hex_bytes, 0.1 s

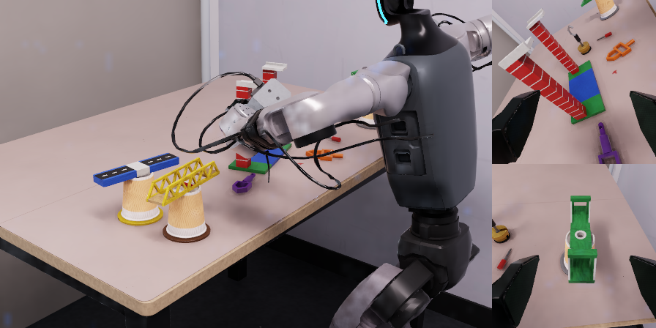R 400 398 1639, -67 42 61, 68 1 74, 81. L 42 416 1274, 31 24 92, 73 56 -39, 81. Camera 564, 0 37 93, 100 -1 0

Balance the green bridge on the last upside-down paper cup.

done
